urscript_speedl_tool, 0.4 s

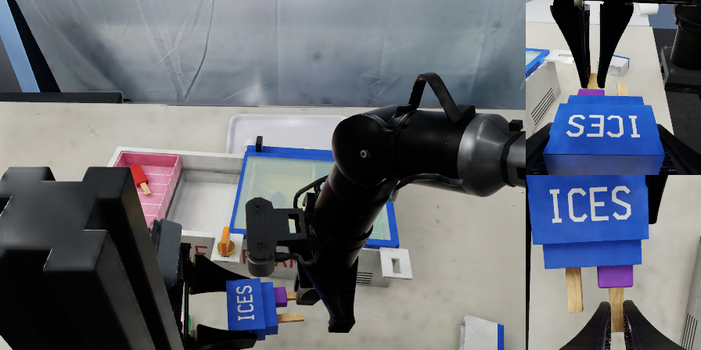R 49 455 311, -22 97 2, -9 -4 100, 8. L -24 464 292, 96 27 10, 10 4 -99, 63. Camera 592, 0 66 75, 100 0 0

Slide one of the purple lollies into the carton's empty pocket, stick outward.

speedl(in_tool([0.025, -0.002, 0.004, 0.00, 0.00, 0.00]), a=5) # right
rq_move(255) # right
speedl(in_tool([0.000, 0.001, 0.000, 0.00, 0.00, 0.00]), a=5) # left
rq_move(197) # left
